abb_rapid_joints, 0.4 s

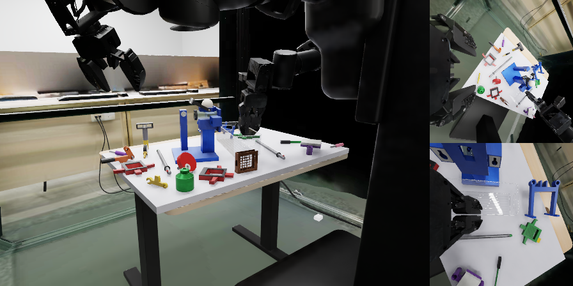R joints 109 -156 -79 -118 -138 -31 -87, 354 10 74, 25 -5 -97, -36 -93 -5, 2. L joints 50 61 67 -119 17 39 -87, 298 472 247, 24 -45 -86, -84 -54 4, 82. Camera -407 690 313, 79 -55 -26, -57 -82 0
T_ROB_R: MoveAbsJ [109.0,-156.1,-78.9,-117.7,-137.7,-30.9,-86.7], vmax, fine, tool0;
T_ROB_R: g_MoveTo 2.5;
T_ROB_L: MoveAbsJ [50.4,61.3,66.7,-119.2,17.2,38.6,-87.2], vmax, fine, tool0;
T_ROB_L: g_MoveTo 82.4;

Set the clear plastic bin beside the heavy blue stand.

T_ROB_R: MoveAbsJ [105.2,-160.3,-73.9,-114.8,-141.8,-35.0,-83.0], vmax, fine, tool0;
T_ROB_R: g_MoveTo 0.0;
